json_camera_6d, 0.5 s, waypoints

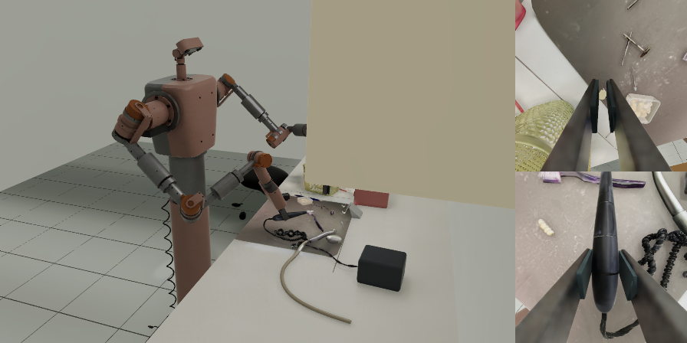R 108 178 1836, 42 80 43, 29 33 -90, 28. L 314 91 2079, 0 94 35, -81 21 -55, 8. Camera 859, 0 -94 -34
{"right": {"position": [0.108, 0.178, 1.836], "rotation": [0.856, -0.508, 0.095, 0.295, 0.329, -0.897], "gripper": 0.028}, "left": {"position": [0.314, 0.091, 2.079], "rotation": [0.589, 0.281, -0.758, -0.808, 0.205, -0.552], "gripper": 0.008}}

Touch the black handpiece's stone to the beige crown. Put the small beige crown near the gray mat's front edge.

{"right": {"position": [0.108, 0.178, 1.836], "rotation": [0.856, -0.508, 0.095, 0.295, 0.329, -0.897], "gripper": 0.000}, "left": {"position": [0.298, 0.122, 2.003], "rotation": [0.887, 0.015, -0.461, -0.455, 0.191, -0.870], "gripper": 0.000}}
